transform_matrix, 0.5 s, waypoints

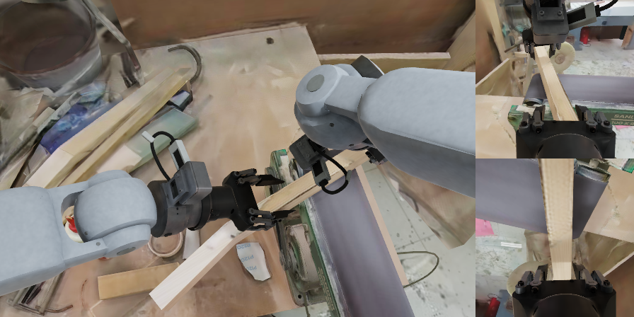R 426 -324 310, 20 -53 -83, 94 35 0, 46. L 349 -131 316, 12 -83 -55, -99 -14 0, 56. Camera 168 -16 883, 43 -7 -90, -16 -99 0
right matrix: -0.283 0.938 0.199 0.426 0.776 0.346 -0.528 -0.324 -0.564 0.005 -0.826 0.310; gripper: 0.046
left matrix: 0.073 -0.990 0.120 0.349 -0.541 -0.140 -0.829 -0.131 0.838 -0.004 -0.546 0.316; gripper: 0.056

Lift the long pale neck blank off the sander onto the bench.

right matrix: -0.284 0.941 0.184 0.424 0.780 0.338 -0.527 -0.325 -0.558 -0.006 -0.830 0.310; gripper: 0.000
left matrix: 0.076 -0.990 0.123 0.351 -0.539 -0.144 -0.830 -0.131 0.839 -0.003 -0.544 0.317; gripper: 0.000
